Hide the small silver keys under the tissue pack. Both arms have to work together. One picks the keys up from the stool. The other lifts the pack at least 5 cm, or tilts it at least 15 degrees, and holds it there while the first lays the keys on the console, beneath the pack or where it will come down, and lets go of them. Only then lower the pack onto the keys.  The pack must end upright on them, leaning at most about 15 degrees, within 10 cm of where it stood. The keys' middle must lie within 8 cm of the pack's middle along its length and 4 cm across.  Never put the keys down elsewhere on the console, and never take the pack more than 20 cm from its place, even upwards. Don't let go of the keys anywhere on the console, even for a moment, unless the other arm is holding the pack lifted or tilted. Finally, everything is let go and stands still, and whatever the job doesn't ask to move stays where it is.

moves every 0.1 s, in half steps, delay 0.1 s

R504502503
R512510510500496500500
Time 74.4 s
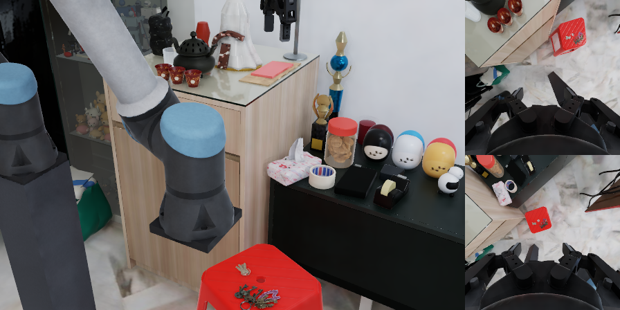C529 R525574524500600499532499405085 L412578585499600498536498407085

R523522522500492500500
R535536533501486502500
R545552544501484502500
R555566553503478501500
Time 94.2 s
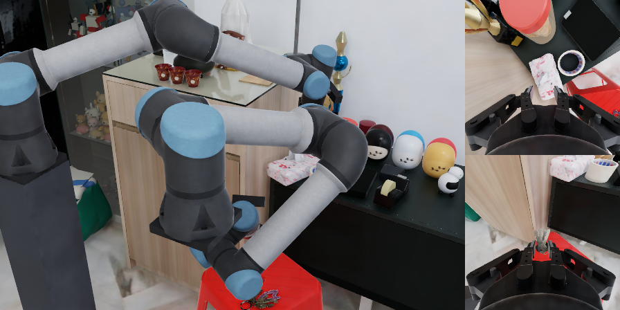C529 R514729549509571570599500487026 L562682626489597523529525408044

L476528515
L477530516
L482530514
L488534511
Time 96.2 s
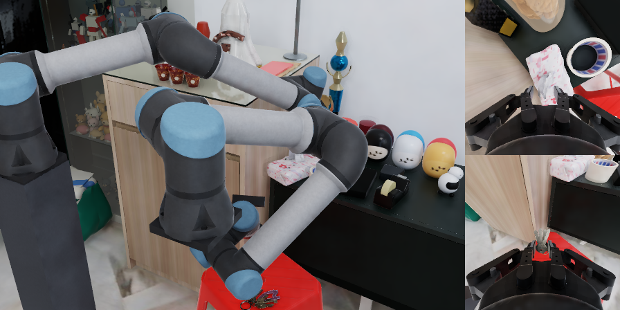C529 R514729549509571570599500487026 L557701631487597522529525407044

L498506505
L498506505
L498504505
L496504505
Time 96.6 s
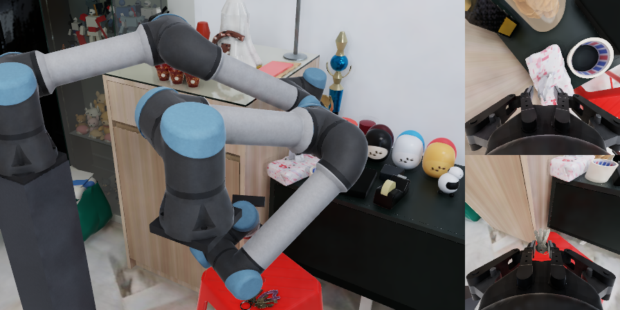C529 R514729549509571570599500487026 L557702632487597522529525407044

L496504505
L496506505
L496508505
L496508505
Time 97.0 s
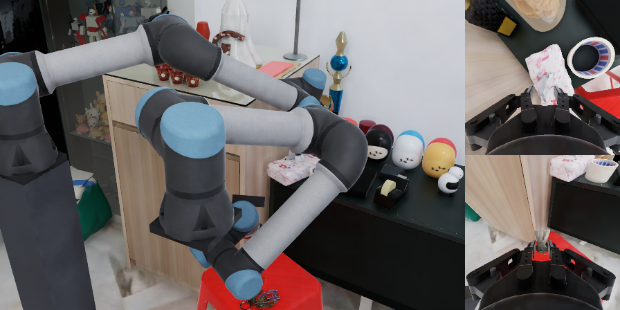C529 R514729549509571570599500487026 L557702632488597522529525407044

L497506506
L497506506
L497506506
L496504505
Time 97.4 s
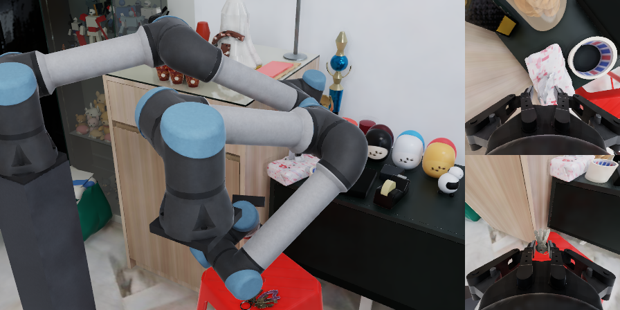C529 R514729549509571570599500487026 L557704632487597522529525407044

L496500505
L496500505
L496500505
L497498504
hold
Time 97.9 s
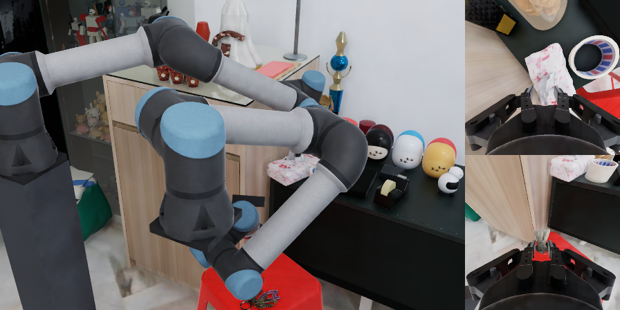C529 R514729549509571570599500487026 L556704632487597522529525407044

hold
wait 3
L500498500500500500460
L500498500500500500460
L500498500500500500460
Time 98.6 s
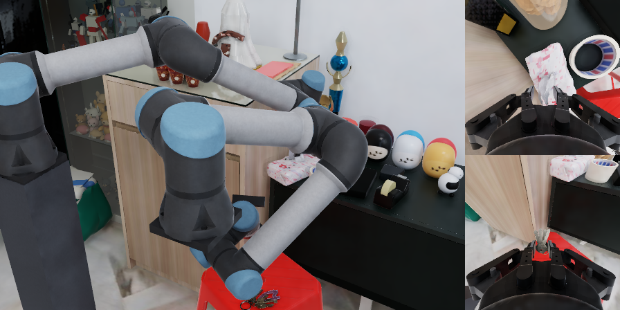C529 R514729549509571570599500487026 L556704632487597522529525407027

L500500500500500500473
L500500500500500500476
L500500500500500500477
L500500500500500500478
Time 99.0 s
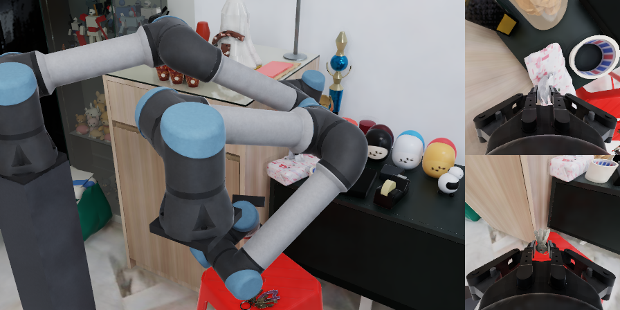C529 R514729549509571570599500487026 L556704632487597522529524407022

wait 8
L500488500
L500476500
L500468500
L502466499
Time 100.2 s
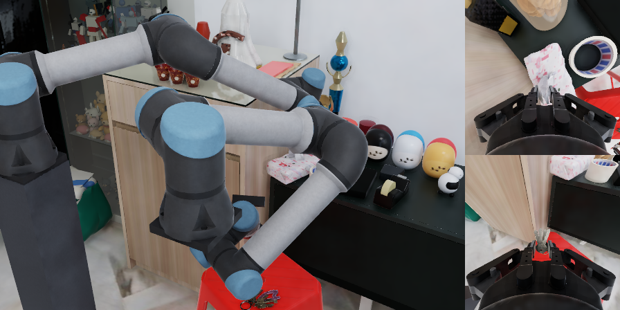C529 R514729549509571570599500487026 L556700632487597522529524407021

L502466499
L502468499
L503470501
L503468501499498498490
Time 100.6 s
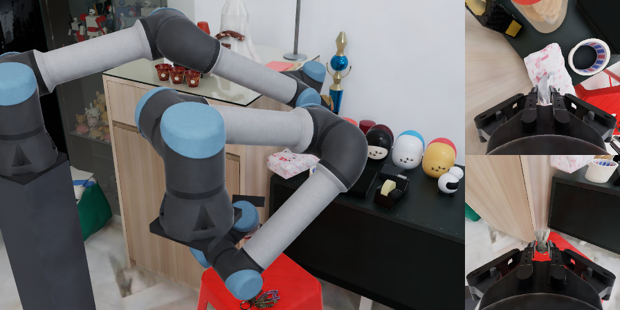C529 R514729549509571570599500487026 L556695632487597522529524407021

L503464501
L503462501499496498490
L503464501
L502464499497496499490
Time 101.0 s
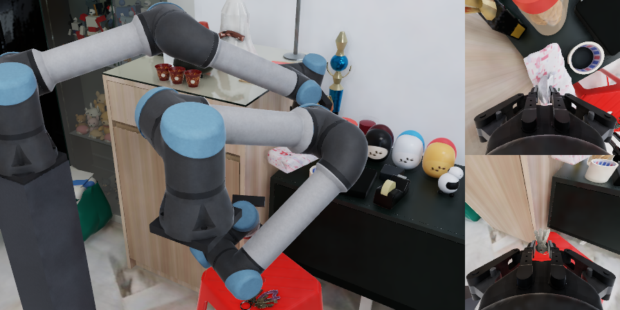C529 R514729549509571570599500487026 L556689633487597521530524408021

L503468501
L503468501498492496490
L505466504498490496490
L505462504497488495490
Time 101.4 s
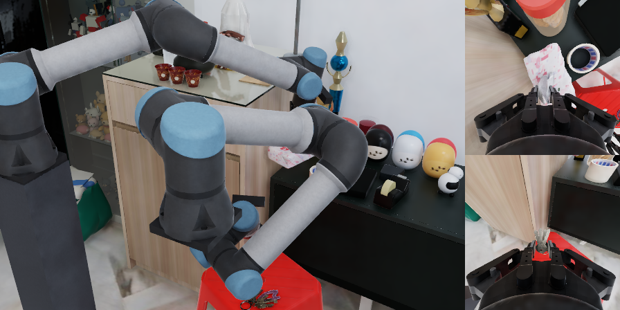C529 R514729549509571570599500487026 L556684633488597519534522409021

L503462505496488497490
L502462504497488495490
L503464505498488496490
L505464504497488495490
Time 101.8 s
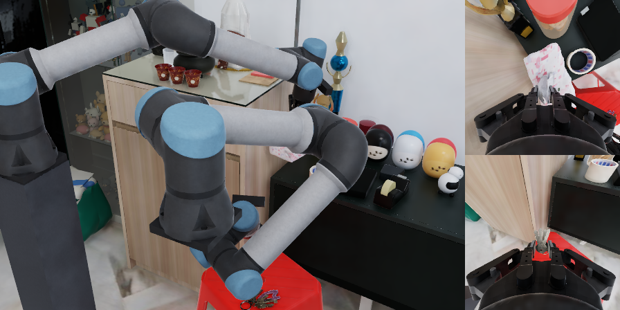C529 R514729549509571570599500487026 L556678633488598516541519411021

L505462504496488497490
L503462505495488496490
L503460505497488495490
L503460505497488495490
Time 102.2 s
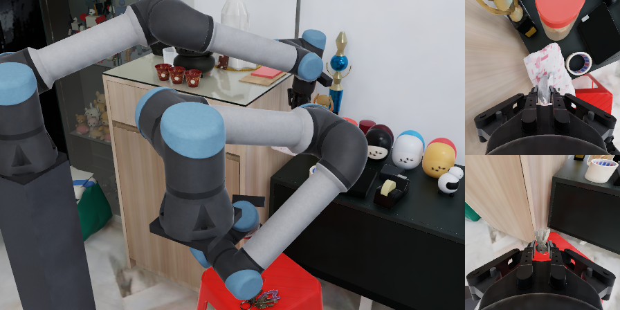C529 R514729549509571570599500487026 L556673634489599513548516414021

L505464504498490496490
L505468504496490497490
L505466504497488495490
L503460505497486495490
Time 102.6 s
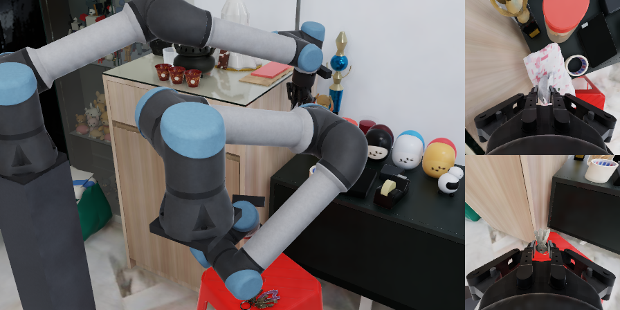C529 R514729549509571570599500487026 L556668634490599510554514417021

L503462505497488495490
L504474503498494496490
L505486502
L505492502
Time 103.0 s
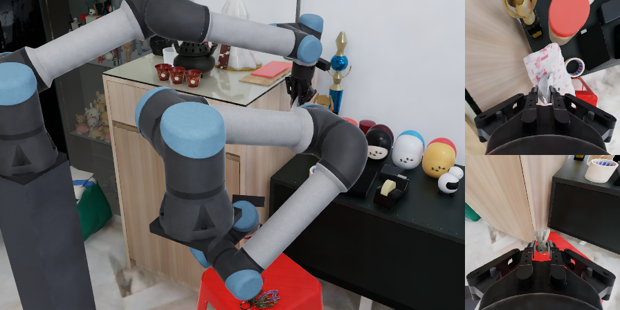C529 R514729549509571570599500487026 L556663635491599508558511419021

L503494501
hold
hold
hold
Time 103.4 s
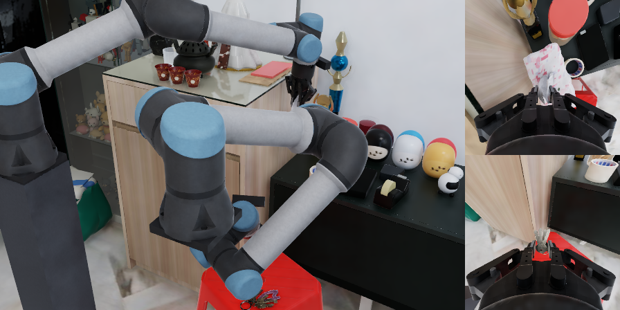C529 R514729549509571570599500487026 L556663635492599508558511419021

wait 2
R516502519502500499490
R560502572512500496490
R616488649523502492490
R648450723532502492490
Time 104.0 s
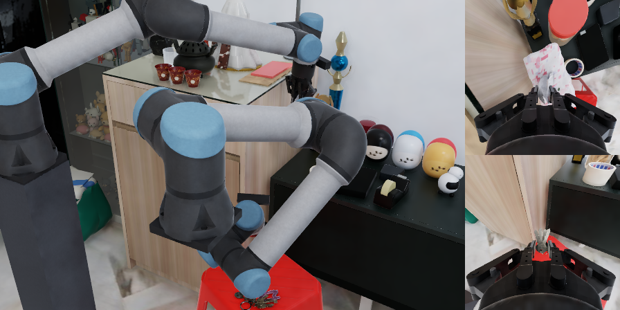C529 R524729561511566575599498487026 L556663635492599508558511419021

R645400765537500497490
R583418678524498499490
R554410652522496500490
R529430607516496501490
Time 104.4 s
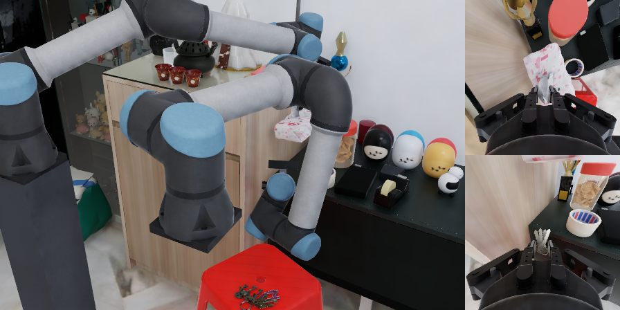C529 R544716596512552585599499486026 L556663635492599508558511419021

R525440591513498500490
R500484522
R495500503
R495500503
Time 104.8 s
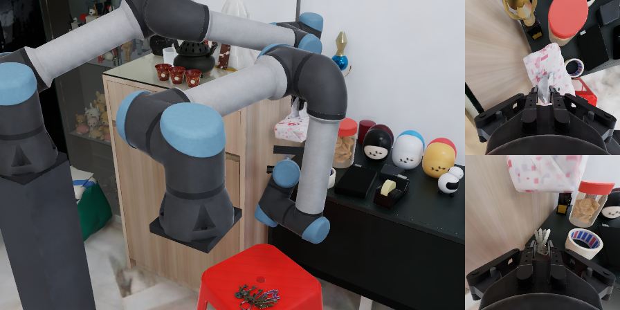C529 R547708608512547588599500487026 L556663635492599508558511419021

R496500502
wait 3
R503506510
R506514520
R507520526
R506522524
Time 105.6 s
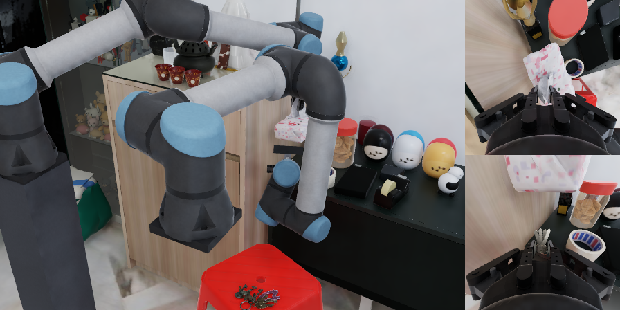C529 R548710611512546588599499487026 L556663635492599508558511420021

R506522524
R506520520
R505522518
R506524520
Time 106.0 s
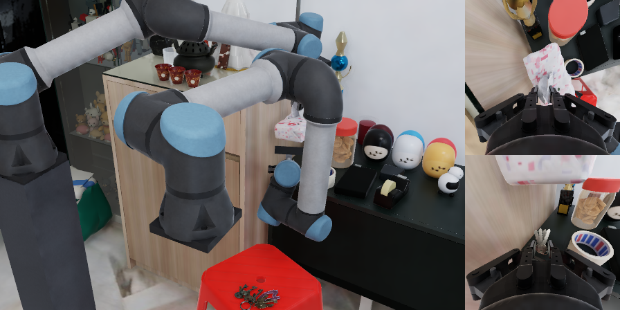C529 R549712615512546588599499487026 L556663635492599508558511420021

R507528521
R507528521
R506528520
R505524518
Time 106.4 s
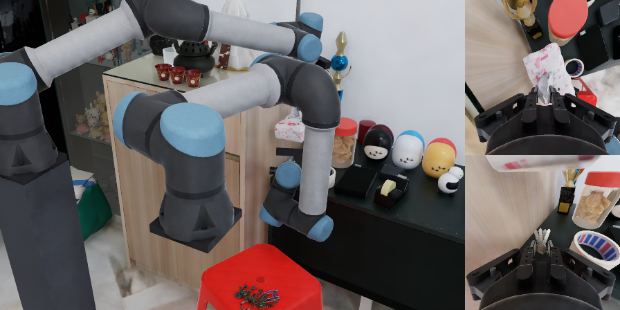C529 R551716619512546588599499487026 L556663635492599508558511420021

R501522511
R500522504
R498518501
R499514498
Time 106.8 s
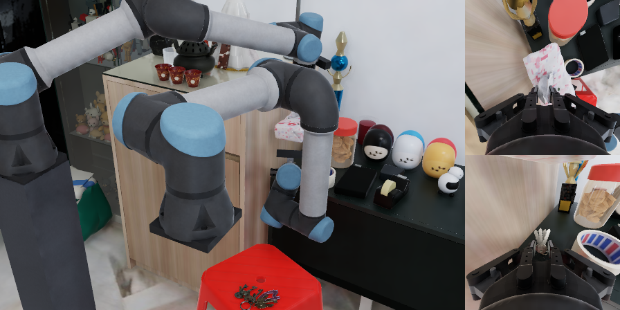C529 R551719621512546588599499487026 L556663635492599508558511420021

R496510497498500501520
R498508496498500501520
R499506498498500501520
R499506498498500501513
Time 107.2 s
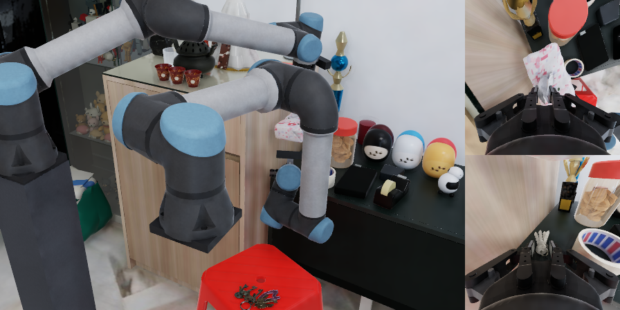C529 R551719621511547588599500487045 L556663635492599508558511420021

R499506498
hold
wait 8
R500490491
R498482483
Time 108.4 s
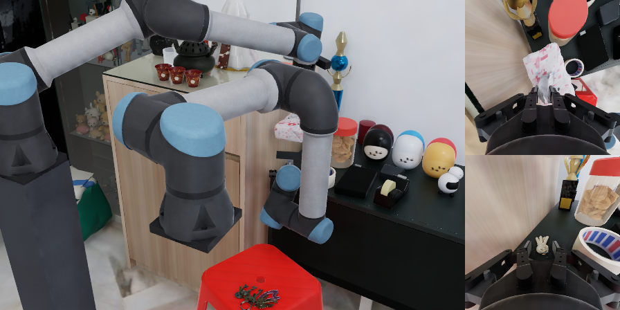C529 R551720621511547587599500487046 L556663635492599508558511420021

R500474478
R501472479
R502470478
R502476486
